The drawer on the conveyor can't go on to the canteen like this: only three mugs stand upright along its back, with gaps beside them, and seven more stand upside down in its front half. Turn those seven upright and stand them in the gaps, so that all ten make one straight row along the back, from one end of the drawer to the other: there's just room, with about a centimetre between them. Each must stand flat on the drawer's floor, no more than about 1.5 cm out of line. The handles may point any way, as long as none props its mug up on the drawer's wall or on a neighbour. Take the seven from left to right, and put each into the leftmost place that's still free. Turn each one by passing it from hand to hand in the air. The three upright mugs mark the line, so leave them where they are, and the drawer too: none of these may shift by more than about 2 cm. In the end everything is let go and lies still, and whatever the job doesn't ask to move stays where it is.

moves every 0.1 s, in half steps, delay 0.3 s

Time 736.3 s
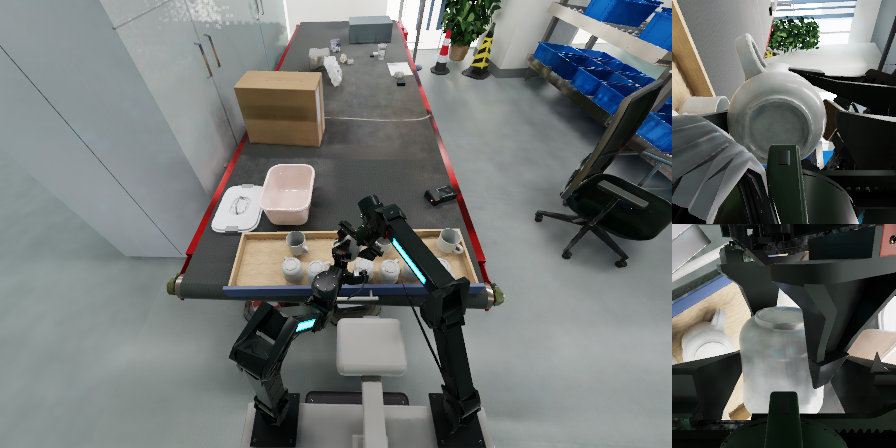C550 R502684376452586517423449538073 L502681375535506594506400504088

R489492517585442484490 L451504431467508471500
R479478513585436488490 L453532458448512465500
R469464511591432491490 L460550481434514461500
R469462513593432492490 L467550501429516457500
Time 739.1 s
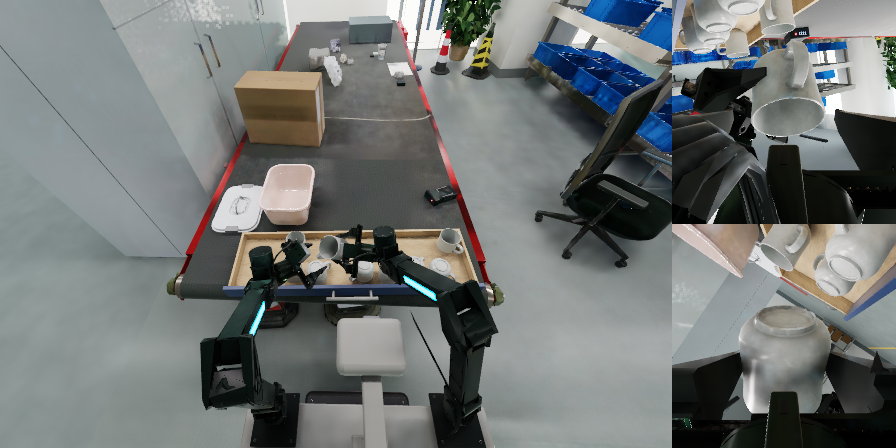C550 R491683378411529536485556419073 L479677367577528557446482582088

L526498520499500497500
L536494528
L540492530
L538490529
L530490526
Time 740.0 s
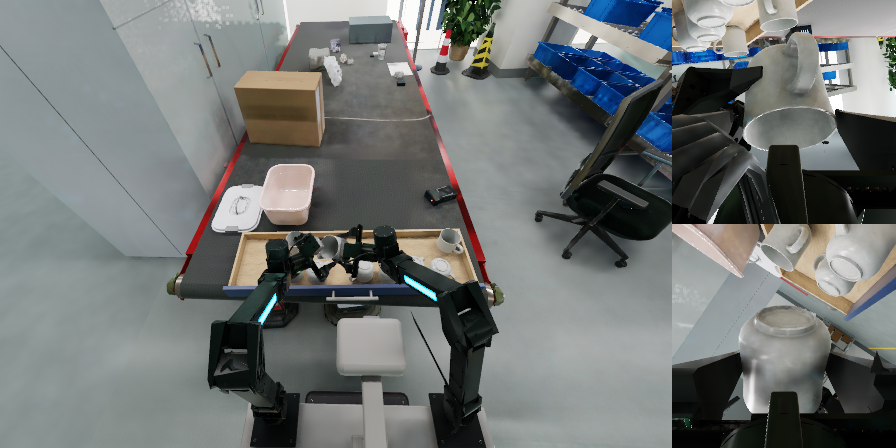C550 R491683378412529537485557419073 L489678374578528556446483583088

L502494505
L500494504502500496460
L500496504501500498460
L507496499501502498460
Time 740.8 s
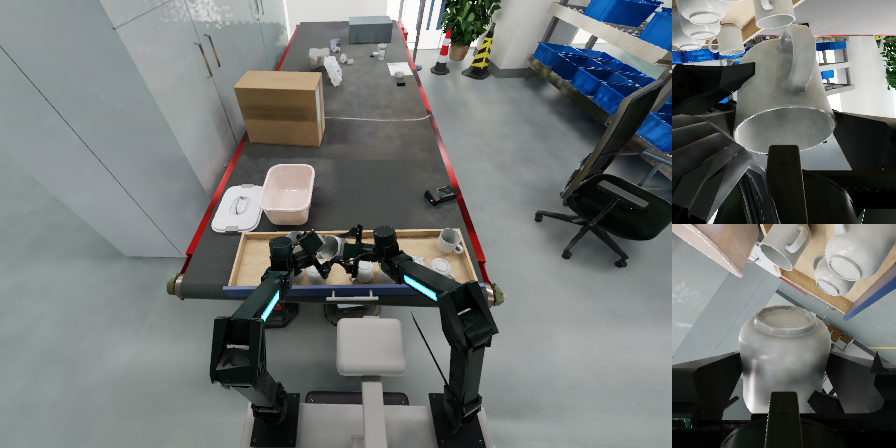C550 R491683378411529536485556419073 L490677376577528557445483582078

L505496498
L503496499
L503496499
L503498497
L503498497
L503498499
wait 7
R500500500502500501516
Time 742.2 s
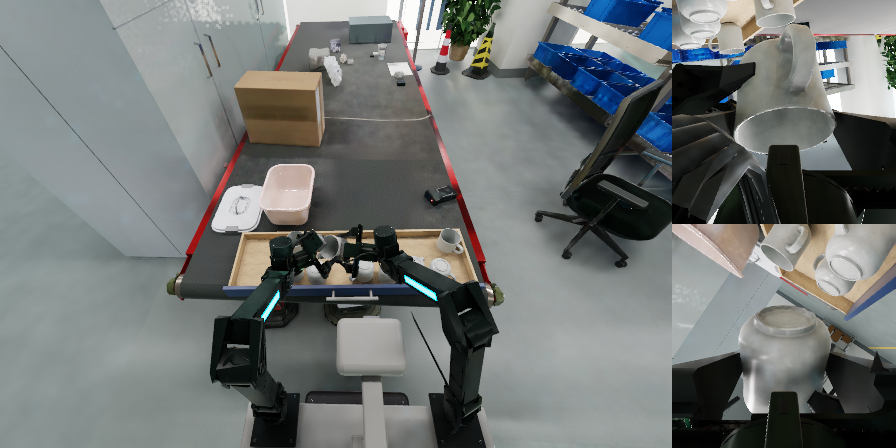C550 R492682378411529537485556419073 L491677376577528557445483582078

R500500500502500501516
R510498496500500500513 L488502503499496502490
R530506491494502498500 L464504519501488509490
R556502480487504501500 L422510541493472512490
R575496471479506504500 L389516557485460515490
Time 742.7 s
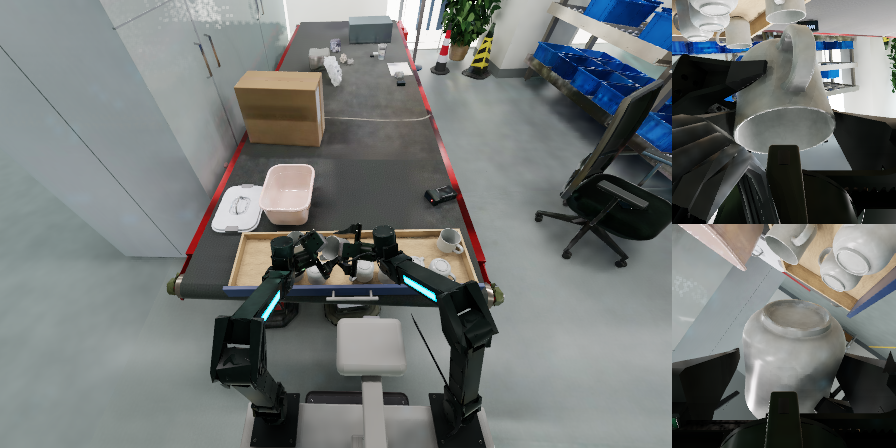C550 R490680377411526537485559421087 L493677374580527554447489584078

R575496467460512513500 L360524569478450517490
R564502462443516521500 L348526570474446520490
R545510465427518530500 L345526569472446519490
R531514472421522534500 L344526566470446520490
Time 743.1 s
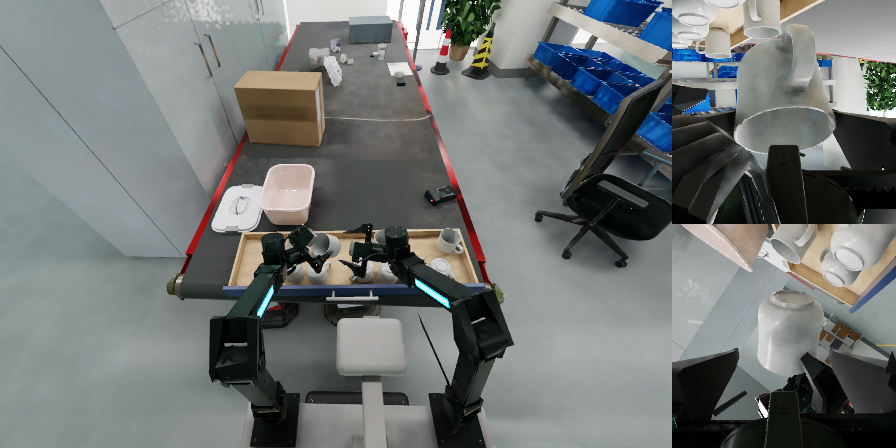C550 R500676375412525539479554419088 L480678380571535562436496576078

R524514475418524535500 L345526564468448519490
R523510477420524535500 L344528560468448519490
R526508480420526535500 L343544557466448518490
R526510480420526535500 L341560557465448520490
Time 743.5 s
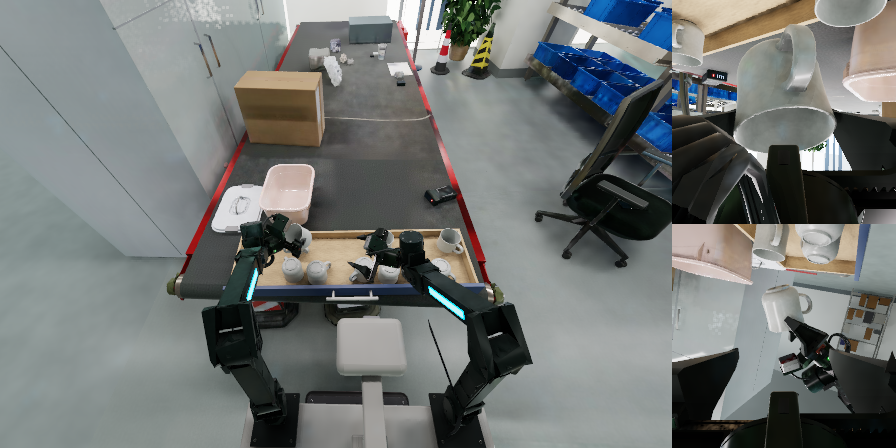C550 R507675369412524541460508409088 L451682395544555571413505549078

R526510480418528535500 L341584552465450520490
R526510480418528535500 L343596548465452520490
R526512480418528535500 L366598539471458518490
R526516480419526533500 L389594527475466518490
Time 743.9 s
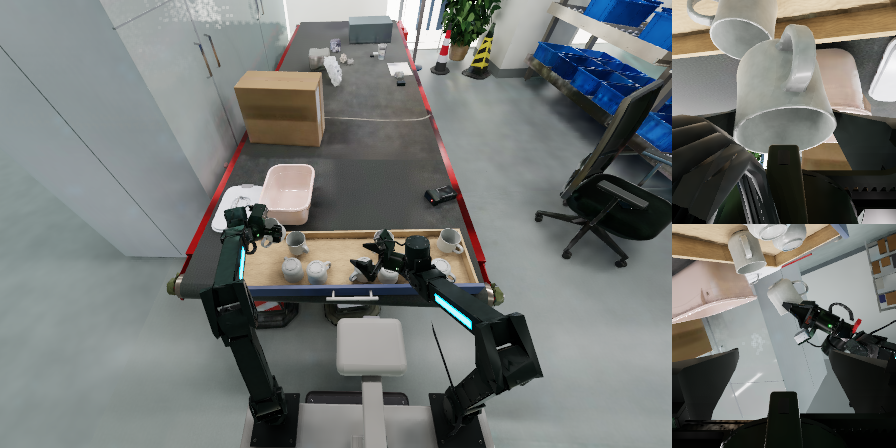C550 R511674365414523544450459424088 L426692407518572567402508519078

R526516480419526533500 L427580513485480515490
R526514480418528535500 L454570502492490514490
R526516480423526533500 L470554500497498512490
R525516482429524529500 L471546501501500513490
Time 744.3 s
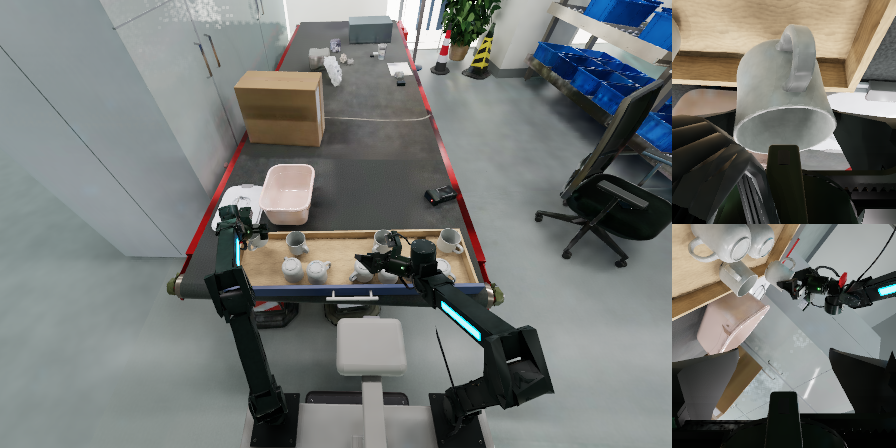C550 R513672362415525547453424455088 L409708413503582558400505497078

R519518486446518520500 L474532500499500513490
R514518488462512512500 L476520501499500513490
R511518494476506505500 L477510499499500513490
R509518495487504501500 L475508498499500513490
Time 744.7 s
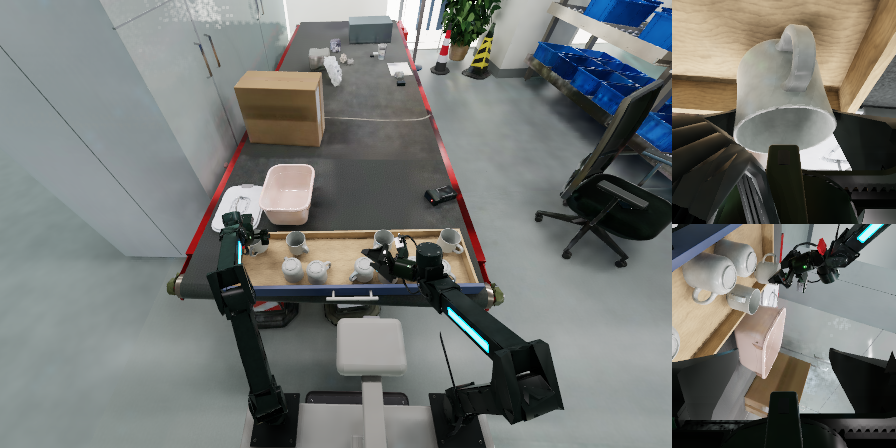C550 R516671359417527549467406497088 L407718414502583556400505495078

R506516496492502499500 L476508496499500513490
R508514497494502498500 L477508497499500513490
R508514497 L477508497499500513490
R507516499 L476508494497500512490
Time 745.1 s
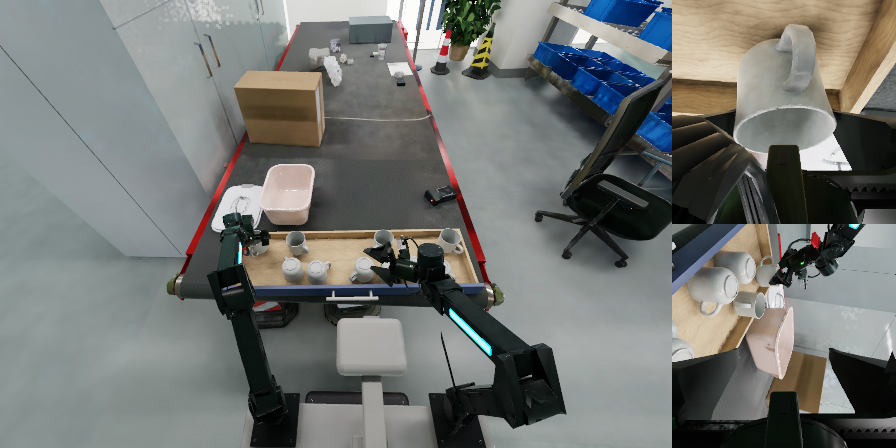C550 R517671358417529549472404508088 L407719414502583556400505495078

R505514498 L479508493497500512490
R503508499 L483506493497498507490
R503506499 L485506494498498506490
L487506495498498506490
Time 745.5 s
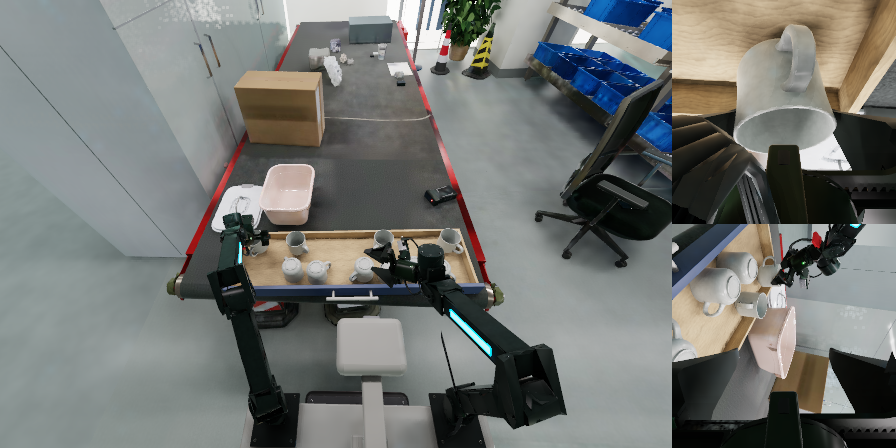C550 R518672358418530549471405510088 L407719415501582557400503497078

L492504494
L493504495
L493504495
L493504495
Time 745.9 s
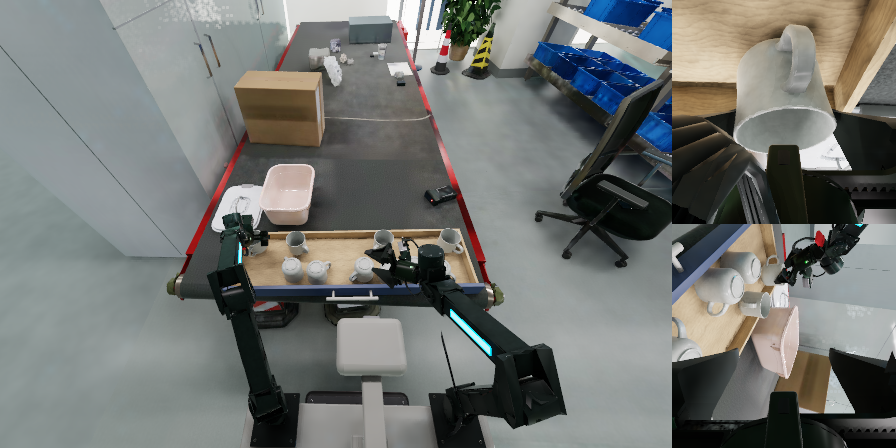C550 R518673358418530549471405511088 L406719415499582557400501497078

L495504496
L498504495
L500504496
L501504498
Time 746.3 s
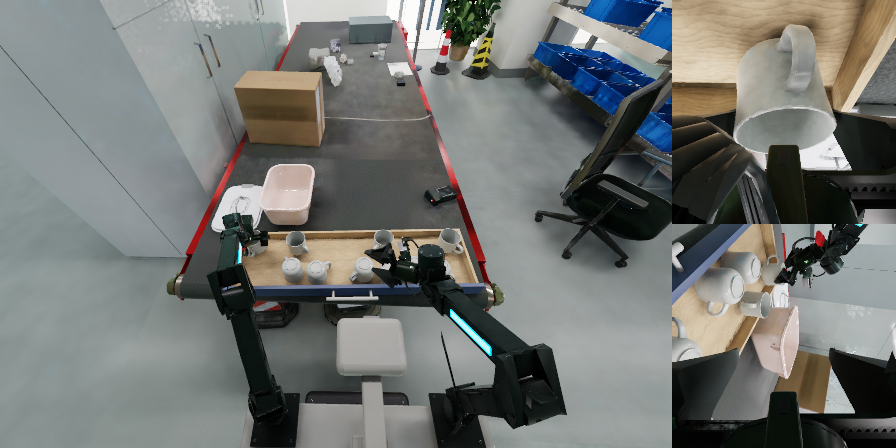C550 R518673358418530549471405510088 L405719414498582557400500496078

L501504498
L501502498
L501502498
L501502498
L502504496
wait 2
L501504498
L501508498
L501508498
L501506498
L501506498499500497514
L501508498499500497508
L501494492499500497506
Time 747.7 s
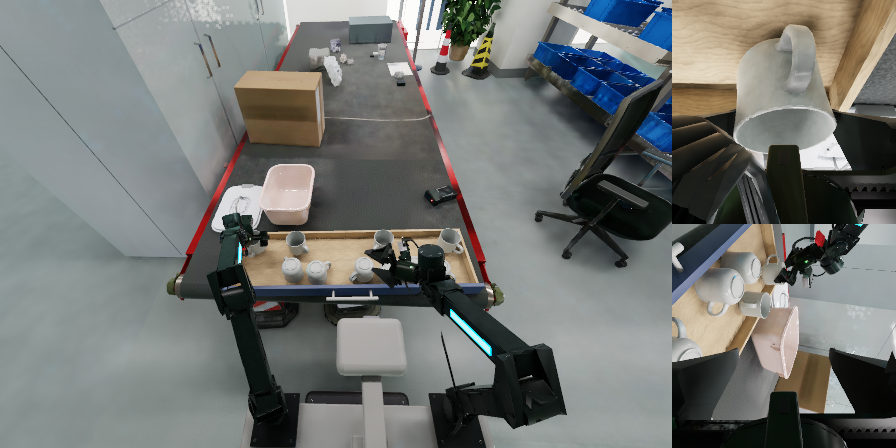C550 R518673358418530549471405510088 L405719414497582557400500496078

L503468493
L516438477500500500500
L531418463498500499500
L564424451489496495500
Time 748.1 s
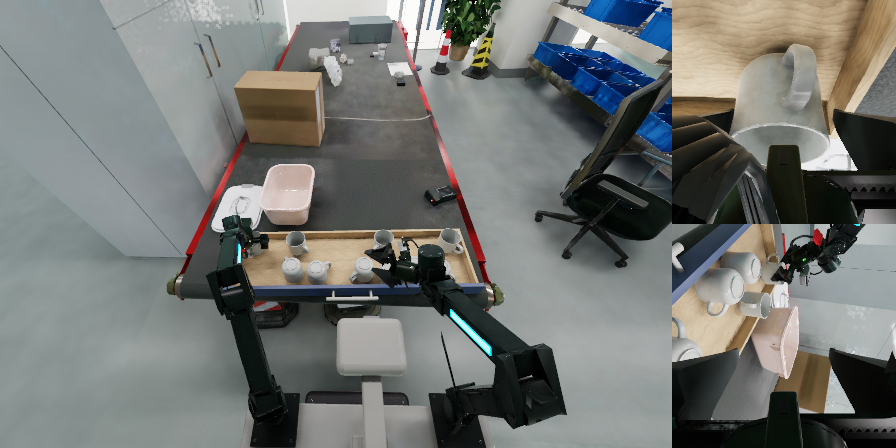C550 R518673358418530549471405510088 L404722411498584553400500495085

L593442444478492491500
L621470445466490488500
L627488445460488487500
L622496448460484487500
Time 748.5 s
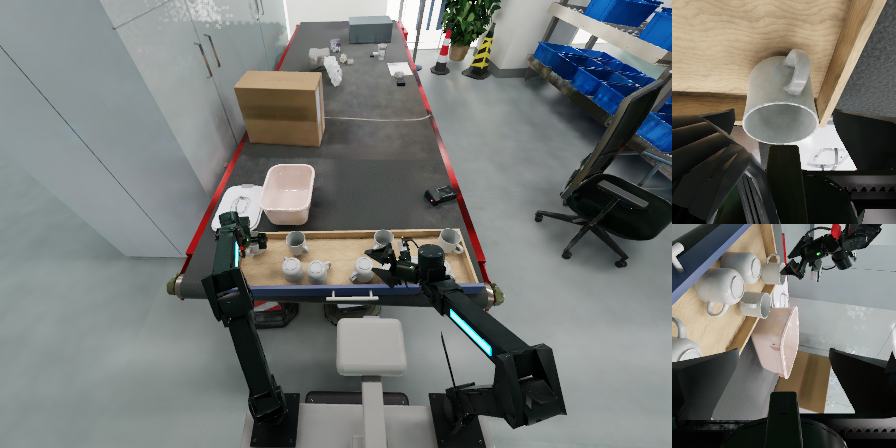C550 R518673358418530549471405510088 L408711402494588546401498490085

L621498449460482487500
L614500451462484488500
L606500454463484489500
L579496468474488489500
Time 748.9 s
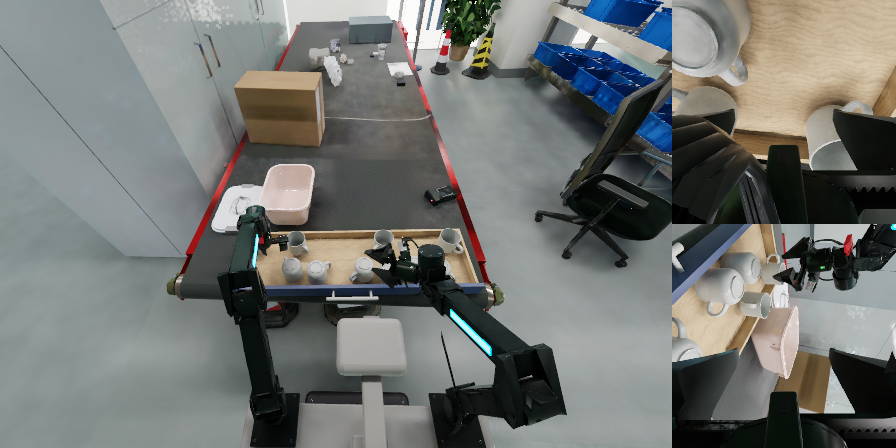C550 R518673358418530549471405510088 L430709391496598521402499483085

L555496478484492491500
L530492491494494493500
L521490502501498494500
L518490508505500493500
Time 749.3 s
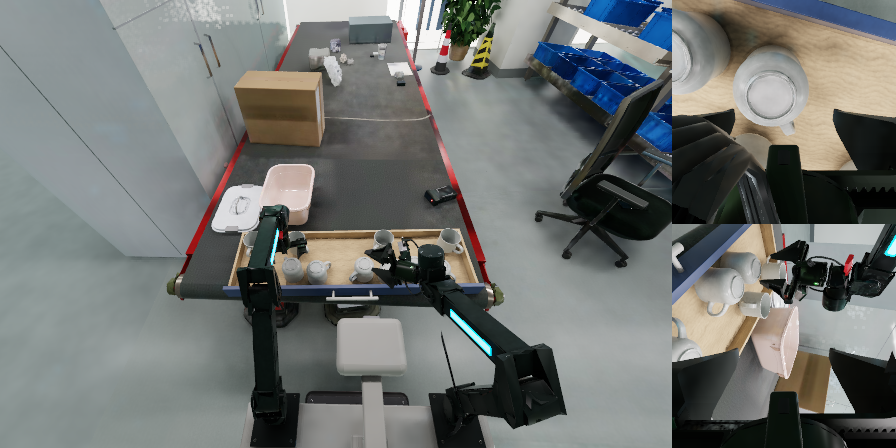C550 R518673358418530549471405510088 L446711382498600497403497475085

L518490508505500493500
L518492508505500493500
L518490508505500493500
L515490506504502495500
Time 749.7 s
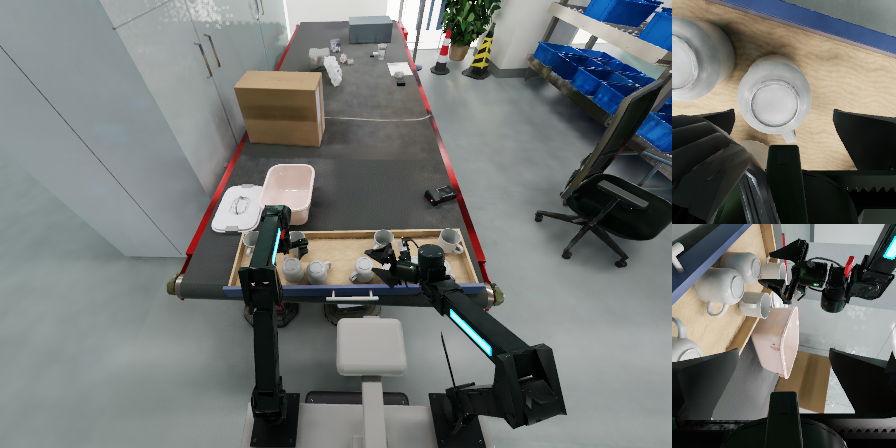C550 R518673358418530549471405510088 L446711382498600495404497473085

L508492506
L505494504
L501496503
hold
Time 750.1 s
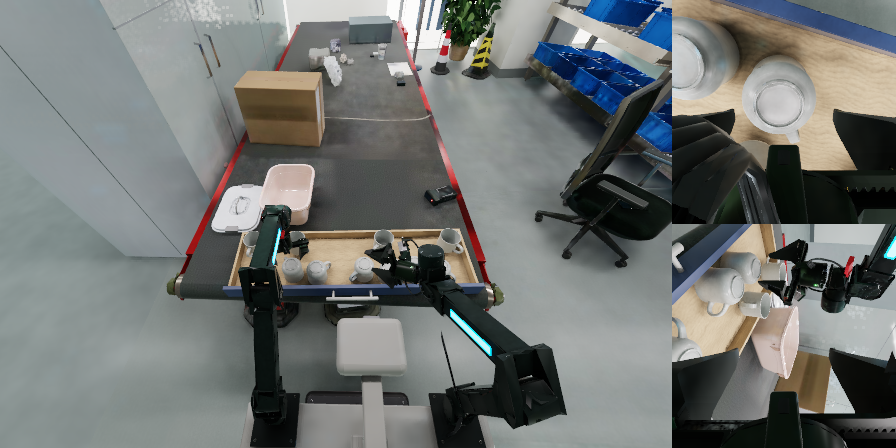C550 R518673358418530549471405510088 L447710382500600496404499473085

hold
hold
hold
L500508500502498501500
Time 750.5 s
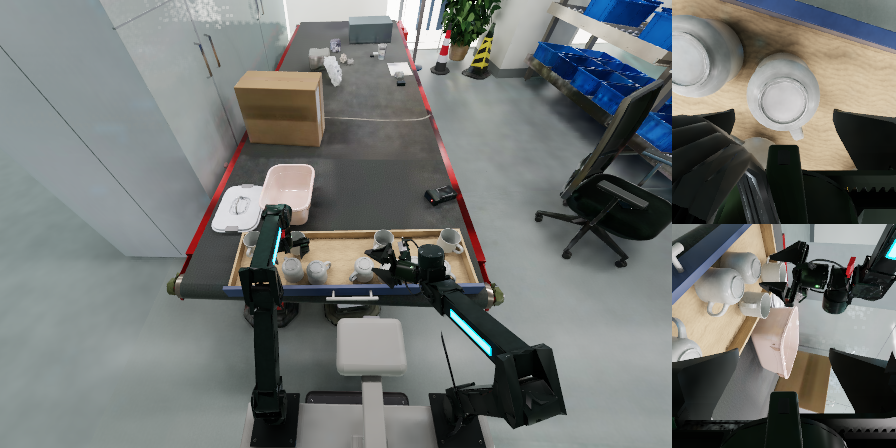C550 R518673358418530549471405510088 L448710383500600497404500473085

L500518500
L499536502504496502500
L499550502506494502500
L498552504506496502500
L499548506
L500540504
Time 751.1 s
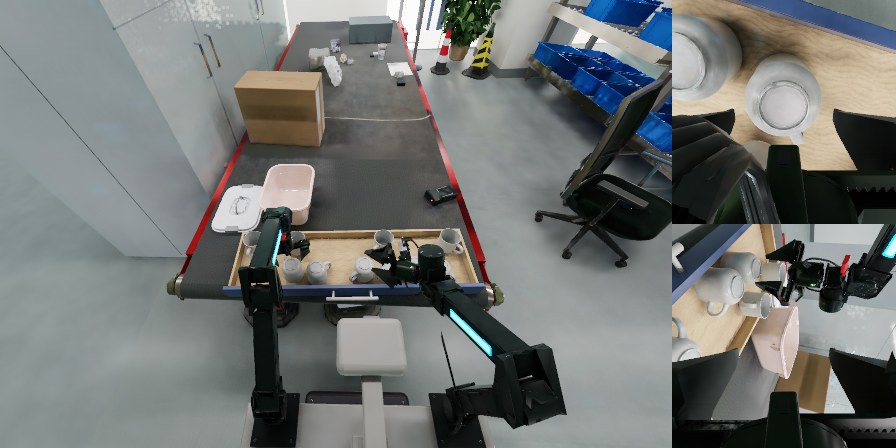C550 R518673358418530549471405510088 L448715382500600499404500472085

L499536502
L497526501
L496522498
L497516497
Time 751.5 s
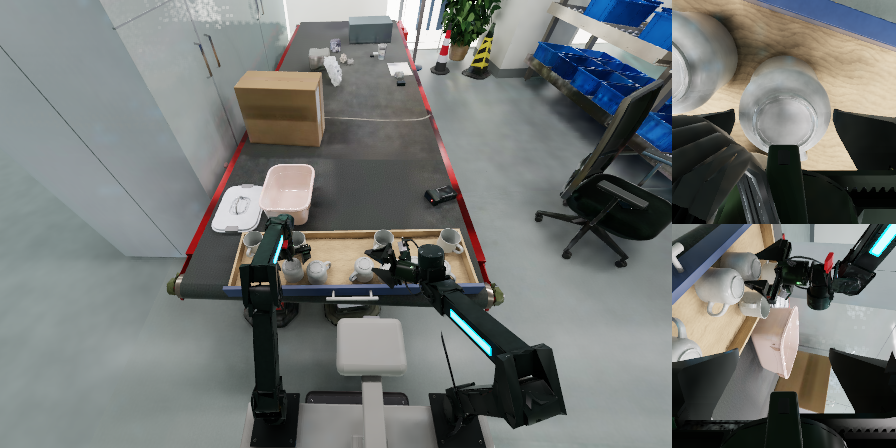C550 R518673358418530549471405510088 L448722383500600501404501471085

L497514497
L499512497497498501460
L500512496497498501460
L499510497497498501460
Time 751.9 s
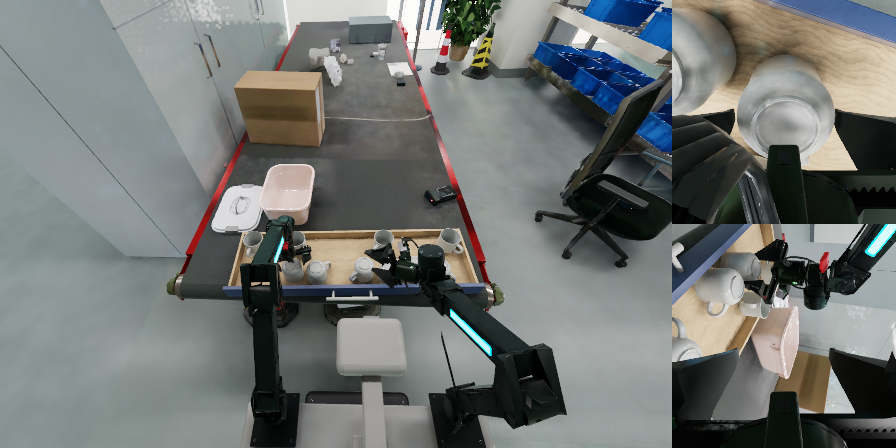C550 R518673358418530549471405510088 L448723383500600502404501471085

L499510497497498501460
L499510497497498501460
L499510497
L499508497
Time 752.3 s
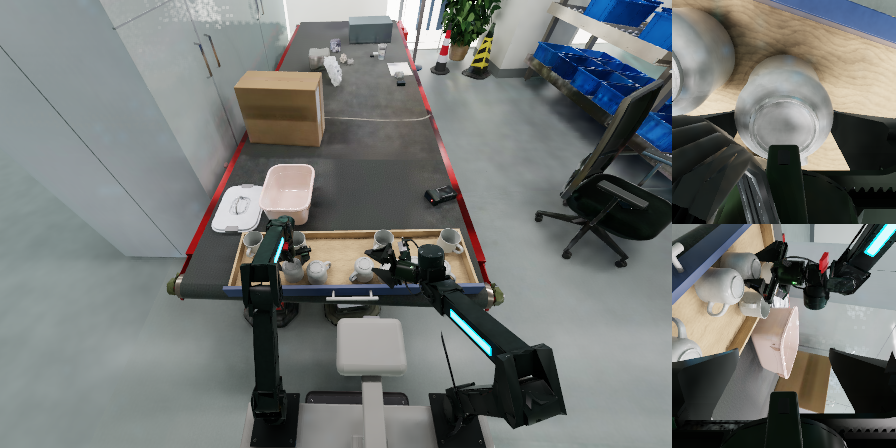C550 R518673358418530549471405510088 L448723383500600502404500471076

L499508497
L499508497
L499508497
R498500499 L499494497
R497500501 L499482497
R497498503498498499500 L502442494501500498490
R497498503 L505402493
R495496502 L523358492519500491490
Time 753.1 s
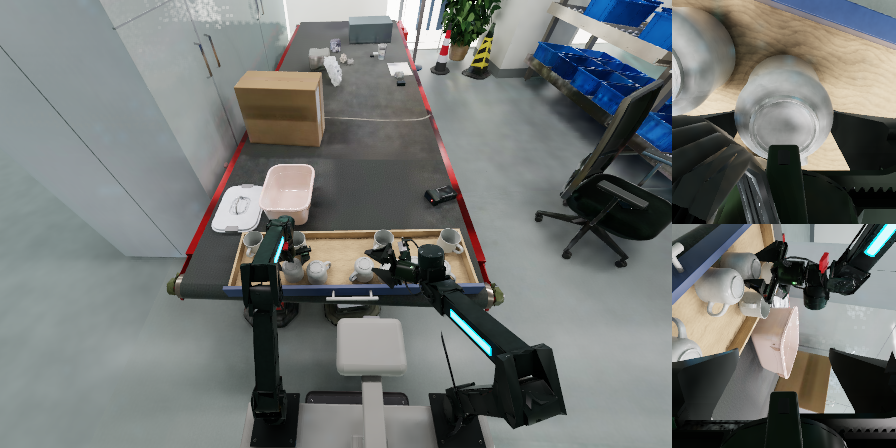C550 R518673358418531549471405511088 L448723383500600501405500470076

R494494504499498502500 L540336489531498483490
R491494505 L562344483544498473490
R490494502499496502500 L573366481550496469490
R490494502 L577398483555496467490
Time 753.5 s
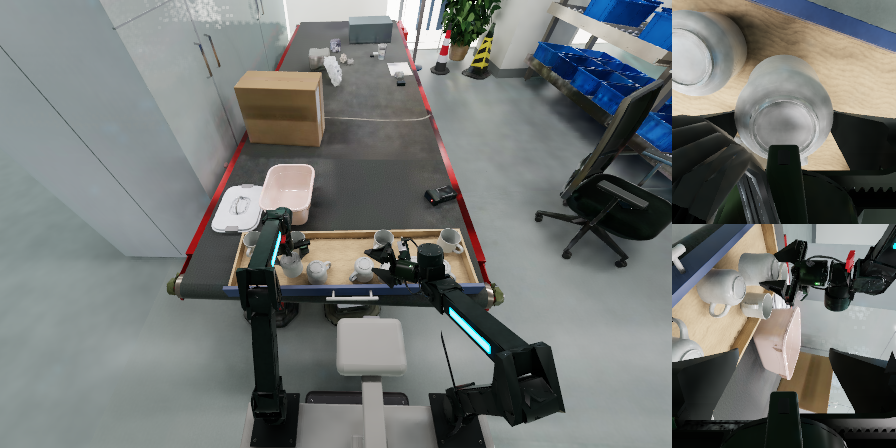C550 R518674358418531548470405512088 L450707382502600506405504469076

R492494503 L577416492561496465490
R490494502499496502500 L578432496562496466490
R490494502 L579436499565494465490
R490494502497496501500 L576438500567494465490
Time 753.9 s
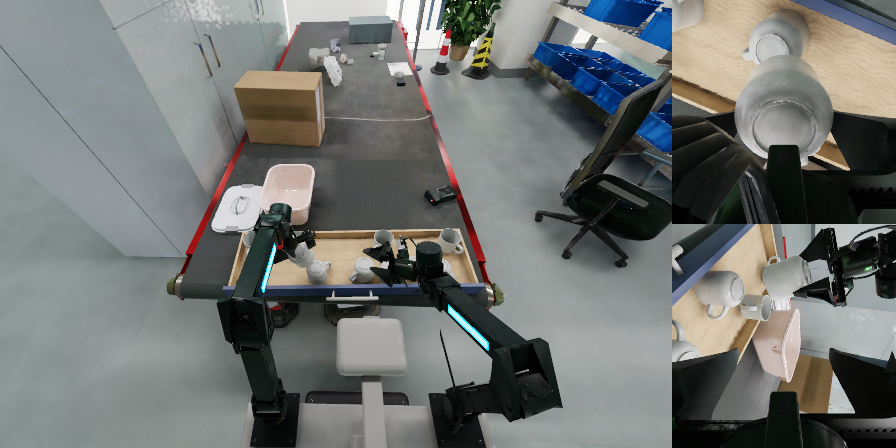C550 R517673359417531547471405512088 L462687376519592534409529471076

R490494502 L577436498568494464490
R492494503 L576440500569494464490
R492496503497498501500 L574442499569494464490
R492496503 L571446496572492463490
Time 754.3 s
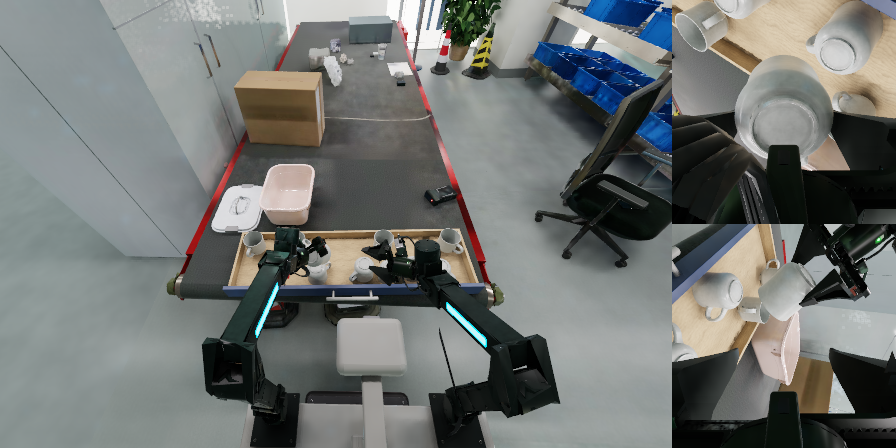C550 R516673360416531545471405512088 L476682371533571562418554481076

R490496502497496503500 L570444495572490463490
R490494502 L563444494569490464490
R490494502 L555444493565492465490
R493494501 L535442493554494471490
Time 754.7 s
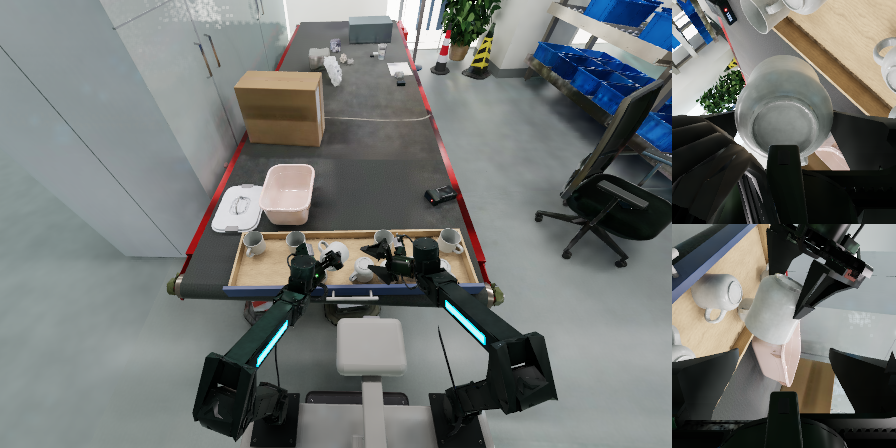C550 R515673360416532544471405513088 L491683368542540582431572500076

R496496500 L519442495540494478490
R496496500 L506444501528494486490
R497496501 L500456500519496491490
R497496501 L497464501513498495490
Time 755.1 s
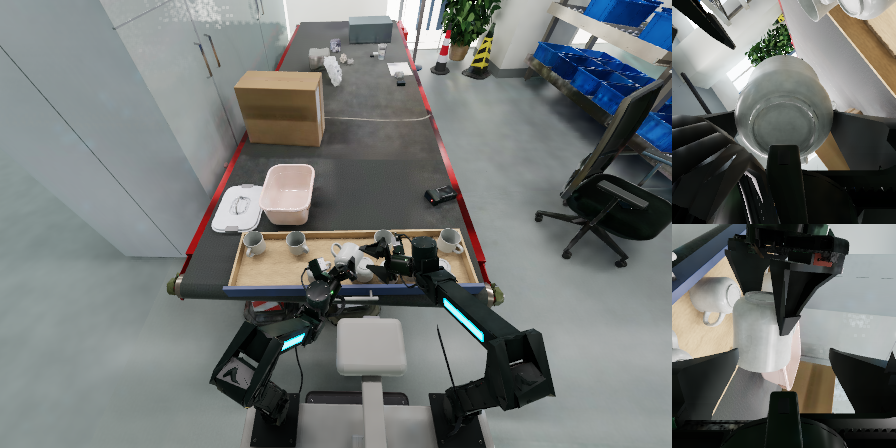C550 R514673361415532543471405514088 L502682365543507590443580521075

R497496501 L497466501512500497490
L498466499510500496490
L498466499510500496490
L498472499510500496490
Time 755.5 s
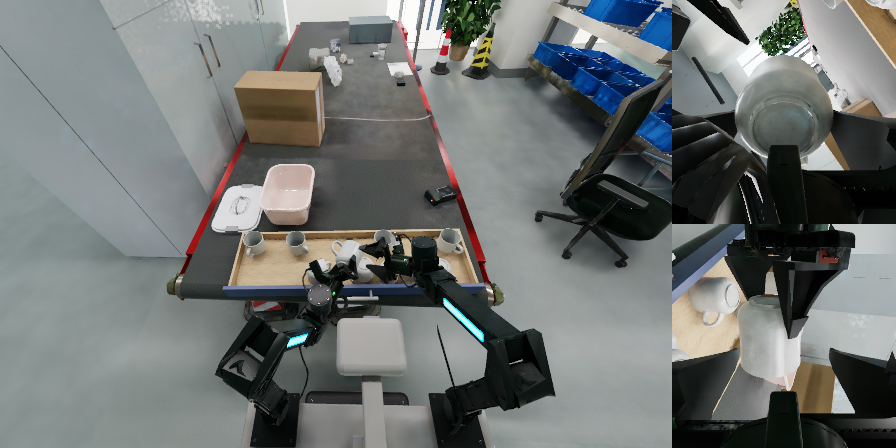C550 R514672361415531543472405514088 L502680366542504591444580522075

L500482500507500499490
L500490500
hold
hold
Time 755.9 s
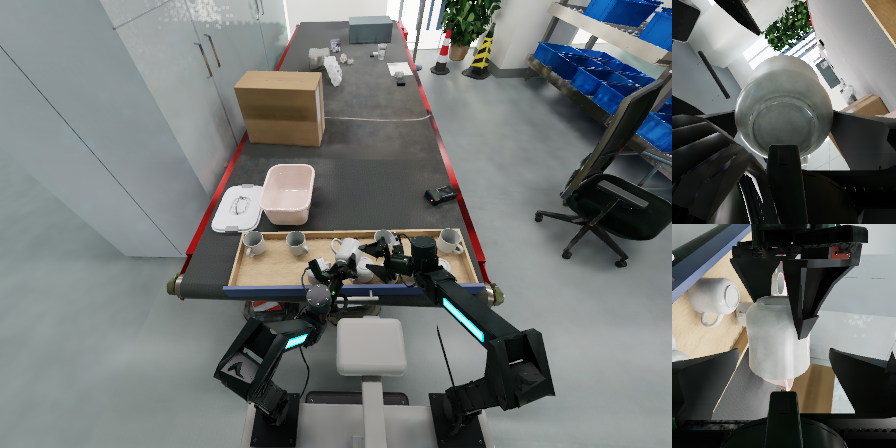C550 R513672361415531543472405514088 L502677366542499591446580526075

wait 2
R494502504
R486506507
R472510514500498500500
R463514521
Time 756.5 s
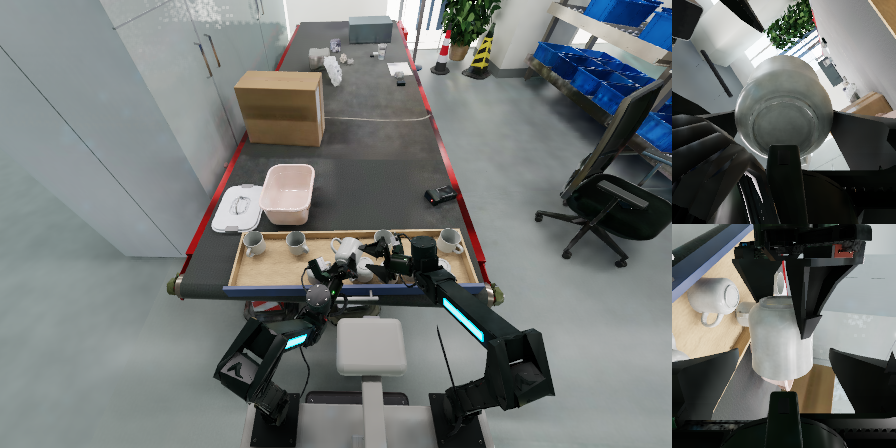C550 R513672361415531542472405514088 L502676365542499591446580526075

R459514524
R461512525
R469508522
R473508517
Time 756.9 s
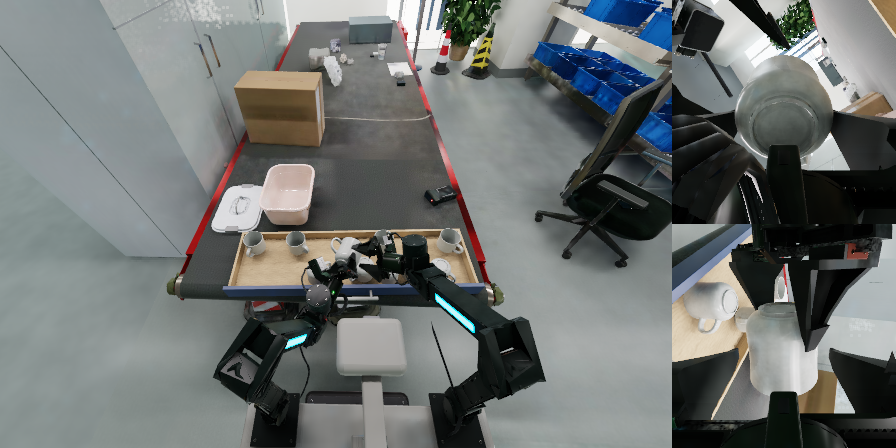C550 R507675363414532540471405514088 L502676366542499591446580526075

R484506513
R490502509
R498500506
R500500504
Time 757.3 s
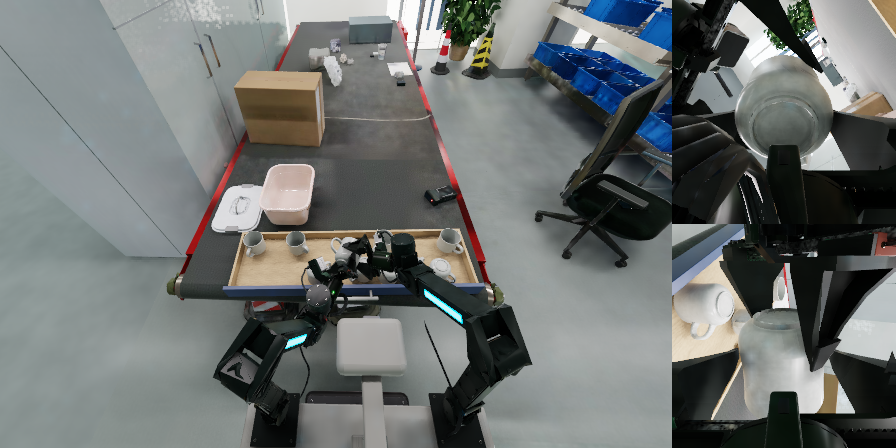C550 R501677366414532541471405514088 L502676366542499591446580526075

R500500504503500499460
R500502504503502499460
R501500503502500501460
R501500503502500501460
